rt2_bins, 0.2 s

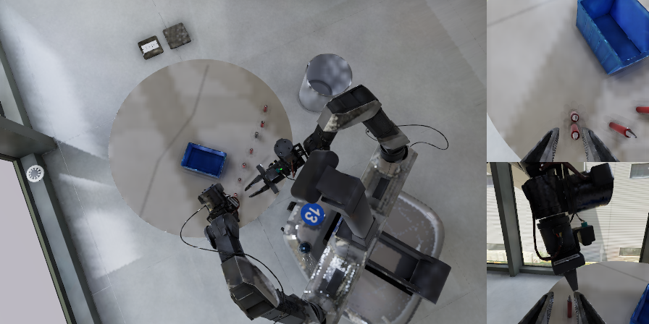R 333 83 580, 41 88 -24, 90 -43 -1, 22. L 393 178 518, 25 -5 -97, -21 -98 0, 24. Camera 313 165 1508, 9 -16 -98, -86 -51 0

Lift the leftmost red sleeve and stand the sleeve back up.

0 126 124 129 128 128 128 198 129 127 129 130 136 136 190
